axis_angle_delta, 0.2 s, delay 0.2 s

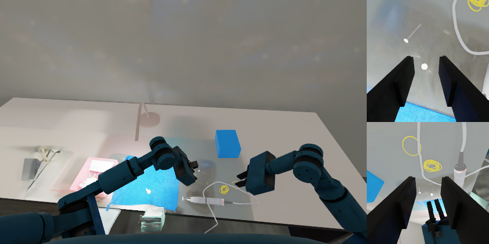R 415 -231 105, 19 43 -88, -92 39 -1, 29. L 475 -41 45, 12 -43 -89, -96 -27 0, 29. Base. Camera 61 -1 770, 73 0 -69, 0 -100 -1

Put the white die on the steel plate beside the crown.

right position: 0.0 0.0 0.0; gripper: 2.9
left position: 0.4 0.2 0.4; rotation: -0.10 -0.62 0.78 0.4; gripper: 2.9
base: 0.0 0.0 0.0
